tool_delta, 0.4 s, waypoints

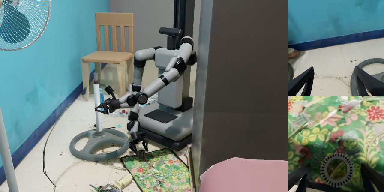R -14 980 1621, 38 71 -59, -84 0 -54, 75. L -255 612 1483, -95 26 19, 21 7 97, 60. Camera 1021, 0 34 94, 100 0 0

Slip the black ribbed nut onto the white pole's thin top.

R492500510500501499501 L500500500500500500501
